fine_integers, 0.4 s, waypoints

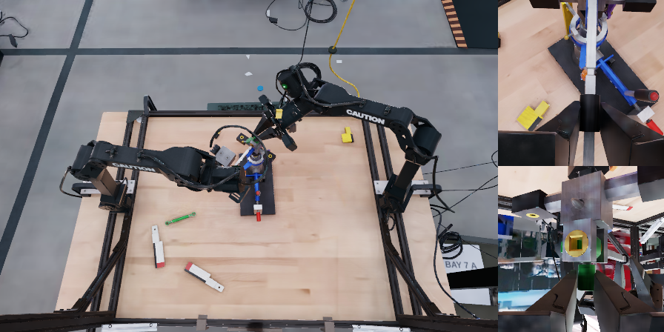R 136 -7 245, -37 80 -48, -91 -41 1, 12. L 28 75 224, 43 -29 -86, -59 -81 -2, 14. Camera -300 -2 1023, 40 2 -92, 1 -100 -2
13593,-679,24534,-19386,12592,11629,1185,2810,7530,22425,27440,-9096,7754,1357

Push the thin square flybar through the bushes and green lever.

13595,-680,24533,-19384,12587,11625,0,3634,6804,22480,27418,-9159,7755,0
